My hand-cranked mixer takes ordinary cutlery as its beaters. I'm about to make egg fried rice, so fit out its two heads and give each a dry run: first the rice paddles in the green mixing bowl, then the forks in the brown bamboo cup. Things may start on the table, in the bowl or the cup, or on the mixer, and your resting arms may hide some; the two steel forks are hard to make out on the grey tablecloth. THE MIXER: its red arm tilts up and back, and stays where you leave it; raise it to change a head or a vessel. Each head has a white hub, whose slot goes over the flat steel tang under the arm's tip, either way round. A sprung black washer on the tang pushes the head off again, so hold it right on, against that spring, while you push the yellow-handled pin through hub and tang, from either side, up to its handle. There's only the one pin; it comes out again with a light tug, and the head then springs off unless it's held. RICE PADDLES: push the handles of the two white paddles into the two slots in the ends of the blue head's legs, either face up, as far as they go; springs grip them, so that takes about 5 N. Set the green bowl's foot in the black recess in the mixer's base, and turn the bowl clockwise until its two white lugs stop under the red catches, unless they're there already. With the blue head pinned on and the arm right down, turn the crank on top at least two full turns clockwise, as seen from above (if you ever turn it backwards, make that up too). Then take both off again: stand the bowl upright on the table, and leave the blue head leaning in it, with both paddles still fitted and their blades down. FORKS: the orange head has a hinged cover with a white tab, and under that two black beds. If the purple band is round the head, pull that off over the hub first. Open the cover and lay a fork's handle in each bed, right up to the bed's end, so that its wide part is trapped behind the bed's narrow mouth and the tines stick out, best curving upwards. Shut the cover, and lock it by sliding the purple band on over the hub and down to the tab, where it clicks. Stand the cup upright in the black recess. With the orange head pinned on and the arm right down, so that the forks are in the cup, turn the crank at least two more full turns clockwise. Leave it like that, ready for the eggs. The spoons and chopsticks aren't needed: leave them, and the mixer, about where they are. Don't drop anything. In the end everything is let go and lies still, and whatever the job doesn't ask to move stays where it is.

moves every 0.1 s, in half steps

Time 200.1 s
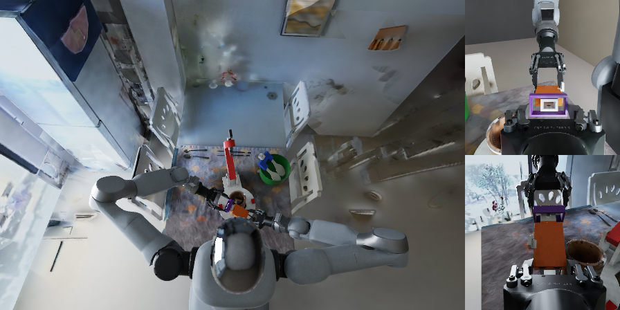C560 R521816336420550534540500592054e649726281 L504805343584543466462501408065e386715324

L512506491
L512506493
L512506493
L508504496
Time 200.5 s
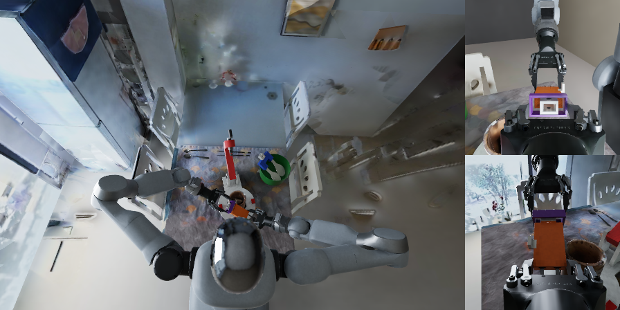C560 R521816336420550534540500592054e649726281 L506806342584543466462501408065e387715325

L502502496
hold
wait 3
L500504500
L502504498
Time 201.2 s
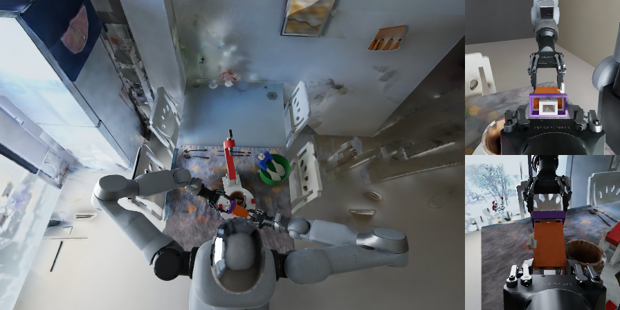C560 R521816336420550534540500592054e649726281 L507806342584543466462500408065e387716326

L504504498
L506504498
L508504496
L510504494
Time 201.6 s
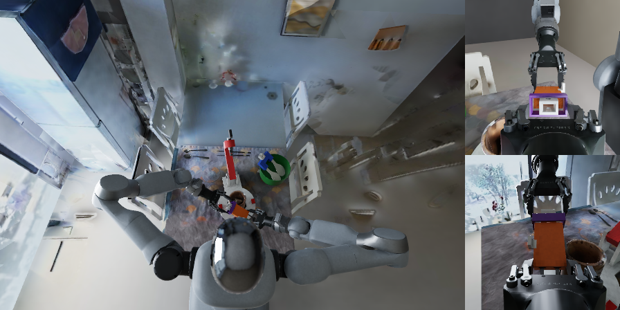C560 R521816336420550534540500592054e649726281 L508807342584543466462500407065e388716326

L512504493
L514506493
L510504496
L504502498
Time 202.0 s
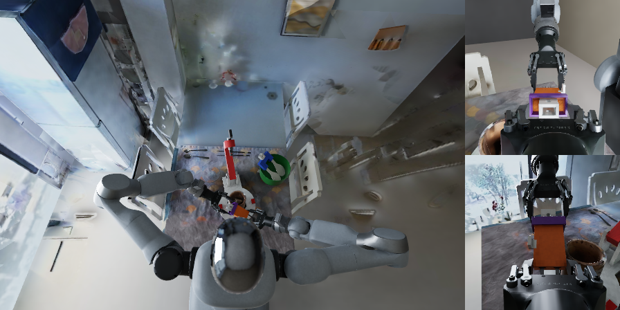C560 R521816336420550534540500592054e649726281 L510808341584543466462500407065e389716327

hold
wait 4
L512506493
L524512489
L527514487
